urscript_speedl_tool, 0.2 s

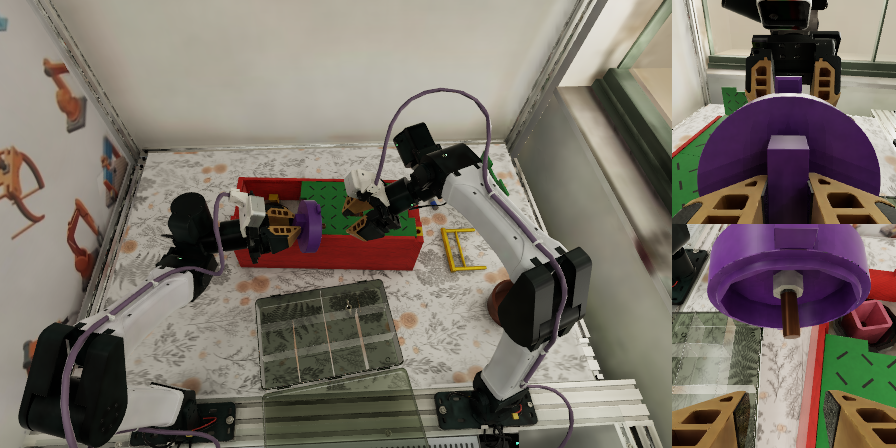R 33 629 414, -82 55 -14, -17 1 99, 39. L -72 620 397, 98 1 20, 20 -2 -98, 18. Camera 879, 1 84 54, 100 -1 0

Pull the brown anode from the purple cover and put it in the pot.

speedl(in_tool([0.001, -0.001, -0.002, 0.02, -0.01, 0.00]), a=5) # right
rq_move(146) # right
speedl(in_tool([0.000, 0.000, 0.000, 0.00, 0.00, 0.00]), a=5) # left
rq_move(255) # left
